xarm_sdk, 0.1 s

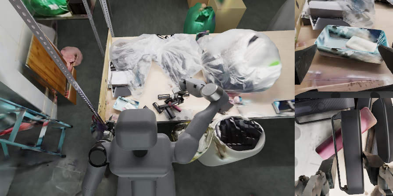R 516 -300 77, -2 6 -100, 92 39 1, 42. L 362 219 135, 95 -16 -27, -16 -99 1, 88. Camera -177 -49 1339, 51 2 -86, 0 -100 -2
right.set_servo_cartesian([516.2, -299.9, 77.0, 179.5, -3.3, 113.0])
right.set_gripper_position(402)
left.set_servo_cartesian([361.8, 219.3, 134.9, 177.3, -74.3, -6.9])
left.set_gripper_position(850)

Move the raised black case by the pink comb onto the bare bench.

right.set_servo_cartesian([524.9, -334.2, 76.2, 178.8, -4.6, 104.1])
right.set_gripper_position(0)
left.set_servo_cartesian([361.7, 219.2, 134.8, 177.2, -74.3, -6.8])
